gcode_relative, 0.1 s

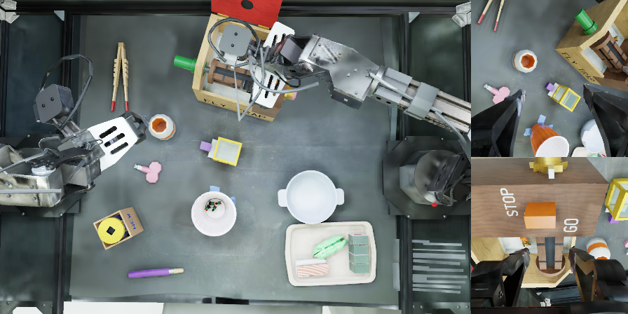R 208 -30 180, 13 41 -90, -96 29 0, 46. L 80 192 260, 46 -20 -87, 40 -83 40, 63. Camera -8 -1 910, 6 0 -100, 1 -100 0

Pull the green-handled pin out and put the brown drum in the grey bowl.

T1 G91 G1 X0.0 Y0.0 Z0.0 A0.0 B0.0 C0.0 S47.0
T2 G91 G1 X5.7 Y-1.3 Z7.8 A-0.5 B-2.1 C-3.2 S64.2
